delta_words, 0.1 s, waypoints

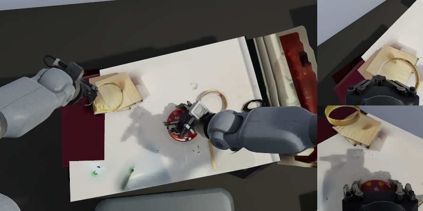R 40 1354 376, -46 82 34, 60 0 80, 66. L -195 1293 446, 24 91 35, 83 0 -56, 2. Camera 1376, 0 96 29, 100 0 0

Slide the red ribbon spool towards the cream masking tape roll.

R up 22 near 2 tipaway 0 close 1 L right 0 tipaway 0 close 2
